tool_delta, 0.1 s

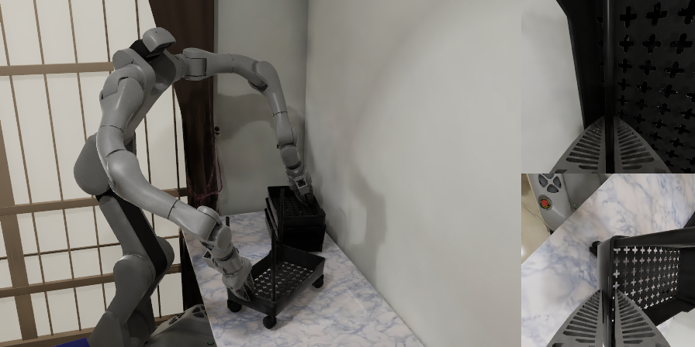R -39 959 1478, 28 86 42, 49 -51 71, 18. L 211 926 2164, 31 87 39, -92 38 -10, 10. Camera 1061, 0 34 94, 100 0 0

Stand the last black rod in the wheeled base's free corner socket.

R500500500500500500497 L499505498500500500498
